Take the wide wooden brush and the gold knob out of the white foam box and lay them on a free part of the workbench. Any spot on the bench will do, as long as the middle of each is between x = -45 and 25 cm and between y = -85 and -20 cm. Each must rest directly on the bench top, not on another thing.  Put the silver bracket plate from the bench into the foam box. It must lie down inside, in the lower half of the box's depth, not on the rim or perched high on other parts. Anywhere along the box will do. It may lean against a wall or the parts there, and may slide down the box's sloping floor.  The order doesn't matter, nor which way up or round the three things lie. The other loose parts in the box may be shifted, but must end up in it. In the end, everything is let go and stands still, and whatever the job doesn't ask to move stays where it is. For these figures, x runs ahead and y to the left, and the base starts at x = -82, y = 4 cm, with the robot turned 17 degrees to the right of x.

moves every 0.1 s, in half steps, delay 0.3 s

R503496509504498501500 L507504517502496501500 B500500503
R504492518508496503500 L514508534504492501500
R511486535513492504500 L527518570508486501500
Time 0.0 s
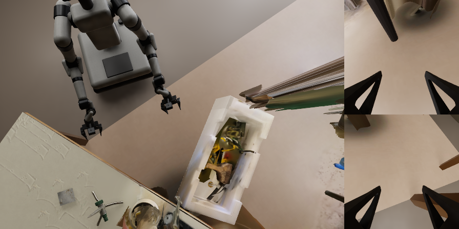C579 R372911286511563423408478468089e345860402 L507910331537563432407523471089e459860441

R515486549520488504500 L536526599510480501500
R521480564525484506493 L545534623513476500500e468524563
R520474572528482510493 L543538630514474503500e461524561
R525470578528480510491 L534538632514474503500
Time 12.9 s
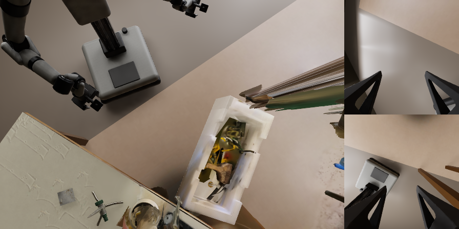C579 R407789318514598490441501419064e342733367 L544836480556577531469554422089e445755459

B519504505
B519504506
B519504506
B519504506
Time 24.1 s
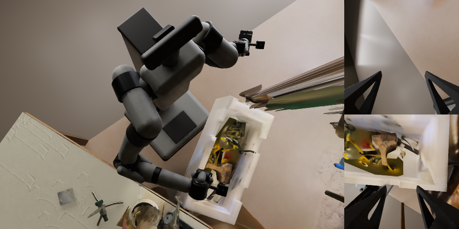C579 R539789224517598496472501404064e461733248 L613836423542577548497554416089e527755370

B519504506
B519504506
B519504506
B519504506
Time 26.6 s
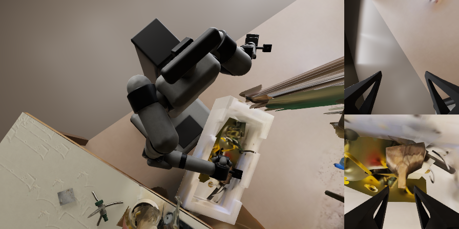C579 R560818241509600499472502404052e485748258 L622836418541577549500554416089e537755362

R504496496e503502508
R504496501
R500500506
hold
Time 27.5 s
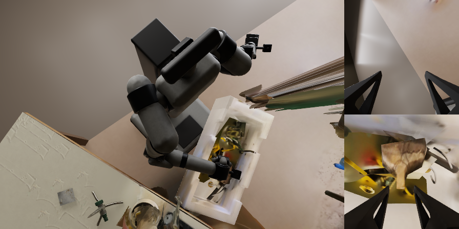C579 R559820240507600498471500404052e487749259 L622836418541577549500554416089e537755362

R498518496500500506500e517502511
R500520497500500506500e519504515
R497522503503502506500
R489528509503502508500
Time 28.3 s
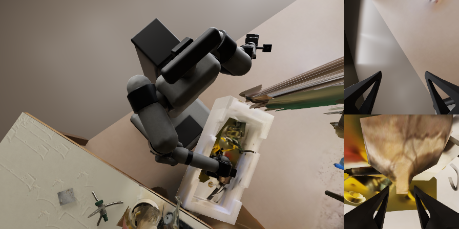C579 R554832243493600502470500405052e493749262 L622836418541577549500554416089e537755362

R511492494497500497460
R508494494499500499460
R505496494499500499462
R504496496499500499474
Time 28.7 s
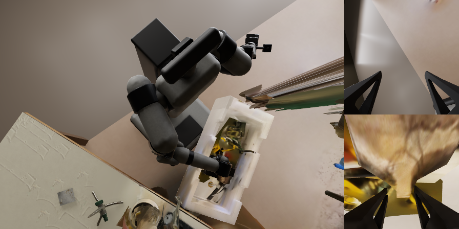C579 R553835243491599504469501405045e495749262 L622836418541577549500554416089e537755362

R504496496499500499474
R503498497500500500474
hold
R504496498
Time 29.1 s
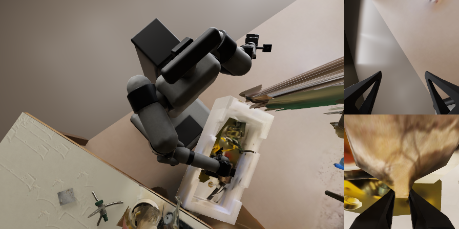C579 R554835243491600503469500405027e495749262 L622836418541577549500554416089e537755362

R501496499
hold
hold
hold
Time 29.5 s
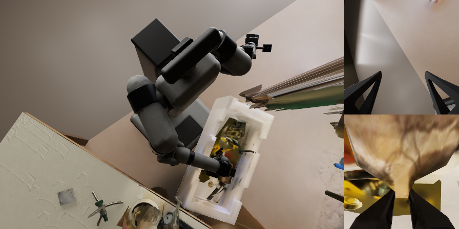C579 R554835243491600503469500405027e495749262 L622836418541577549500554416089e537755362

R506480497
R510462495
R515448492
R517444491
R518422481497498497490
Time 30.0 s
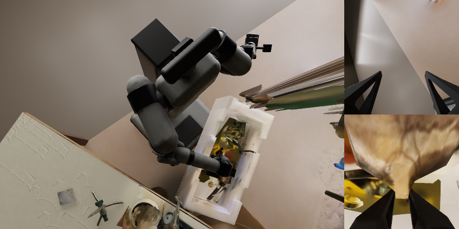C579 R554833243491599504470500405027e495749261 L622836418541577549500554416089e537755362

R518406470500494494490
R511428471496496499490 L501494499
R499410466504488498490 L514484497
R492384459515480492490 L513492498
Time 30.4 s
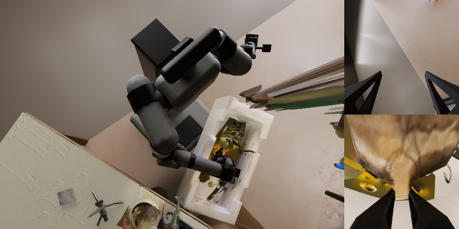C579 R557822243492599507470504405027e495745257 L620837418540577549499554416089e538753362

R474356434519474488490 L496502499
R461358425515472487490 L494508500
R415396461513478493490 L494512500
R382424476503488497490e384384448 L494512500
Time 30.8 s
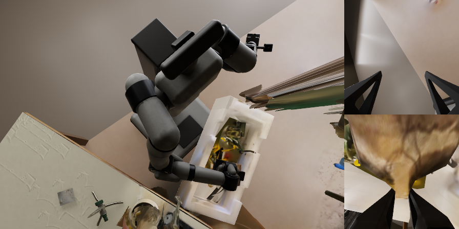C579 R557804238496599515481514403026e491728244 L622834418541577549500554416089e543747362

R354468505500494500490e373400477 L500504500
R346492514
R348498515496500502490
R345502527497498503490
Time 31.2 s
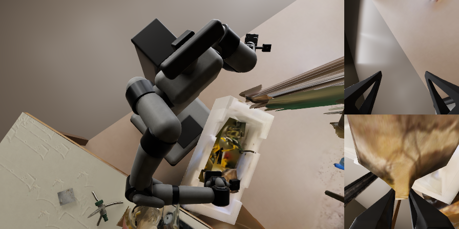C579 R542783233501597523497523403026e474703228 L621836418540577549500554416089e543746362

R344502528497498503490
R346500525497498503490
R346494523497498503490
R346488525497498503490
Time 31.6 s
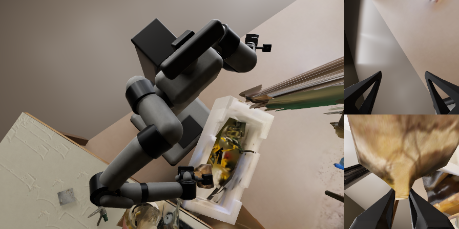C579 R515783237502598520499520402026e452684230 L621836418540577549500554416089e543746362

R349478522497498503490
R351470521500498503490
R355462517497504503490
R353458512493508504490e500412564
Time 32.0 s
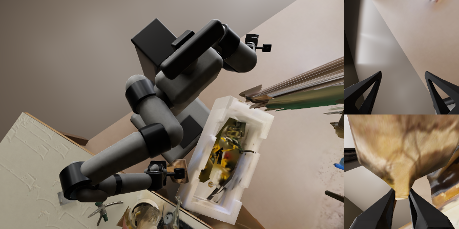C579 R486782241504598518502518402026e443660238 L621836418540577549500554416089e543746362

R350450507492510506490e502422565
R368440494489510503490
R375434486487510502490
R367434507494512503490
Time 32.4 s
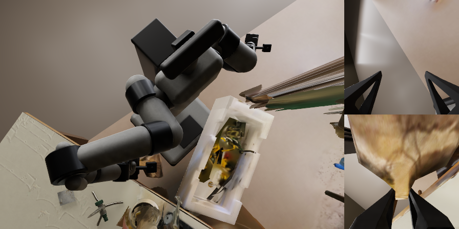C579 R458775248504598518499518402026e444642248 L621836418540577549500554416089e543746362

R361432501493510504490
R368432497492510503490
R364450498492510506490
R361468493489512509490
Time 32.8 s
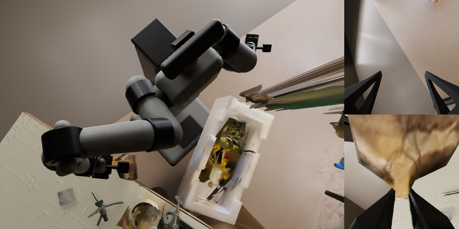C579 R433763247505599511492512401026e446631257 L621836418540577549500554416089e543746362

R366502481486514512490
R375530470482514513490
R396550468485512513490
R414558474488510513490
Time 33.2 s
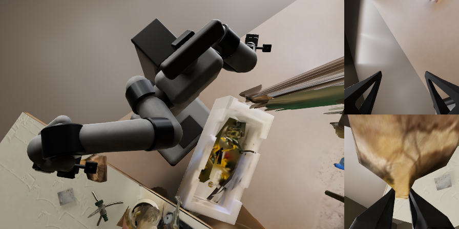C579 R404754247501600506484506401026e445632258 L621836418540577549500554416089e543746362

R454568484492506506490
R483574500
R497558503
R497540503
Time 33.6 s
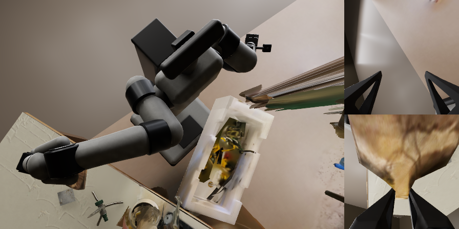C579 R383763241492600495476493403026e440649249 L621836418540577549500554416089e543746362

R489524500
R489522500
R494512500
R496502499
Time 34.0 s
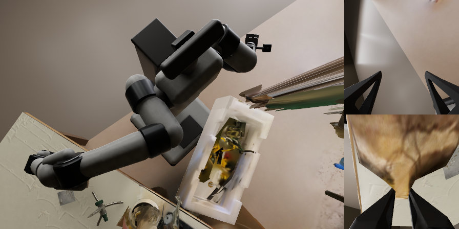C579 R383775241493600496476495403026e440662243 L621836418540577549500554416089e543746362

R491494495497500503527
R491494495497500503527
R491494495497502503523
R491494495497502503506
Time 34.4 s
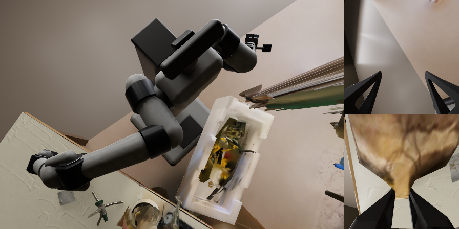C579 R383778242493600497476495403027e440665242 L621836418540577549500554416089e543746362

R493494499
R496496499
hold
hold
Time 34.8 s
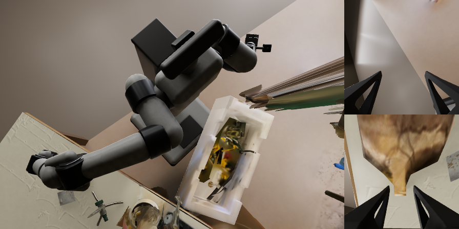C579 R383777241492600496476494403051e440665242 L621836418540577549500554416089e543746362

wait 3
R500476500
R500454500
R511442503500498497500
R524444506500496494500
R570456514502492486500
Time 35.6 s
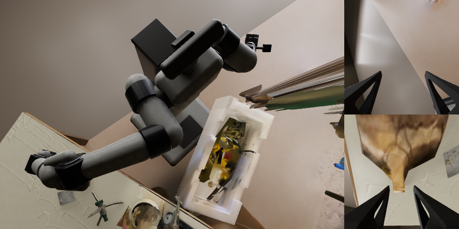C579 R382774241491599495476493403051e440662243 L621836418540577549500554416089e543746362

R605464517504488479500
R632472512503484470500
R632474512503484470500
R633486510504488484500
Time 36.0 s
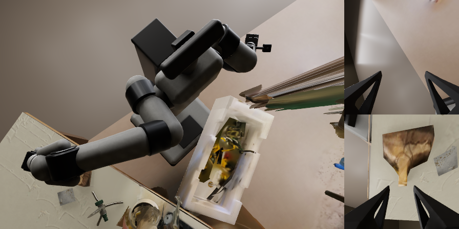C579 R391765243497600496479495402051e440648249 L621836418540577549500554416089e543746362

R636496508503492497500
R642506502501494499500
R634514500503496500500
R634518492503496503500
